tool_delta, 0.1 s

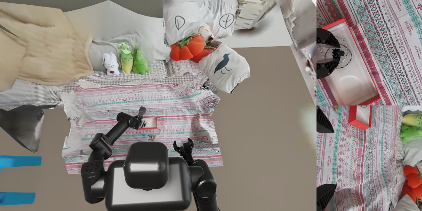R 180 1322 268, -16 54 82, 98 1 19, 94. L -134 1426 419, 9 97 23, 92 0 -38, 22. Camera 1486, 0 92 38, 100 0 0

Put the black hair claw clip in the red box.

L502500500500501500514
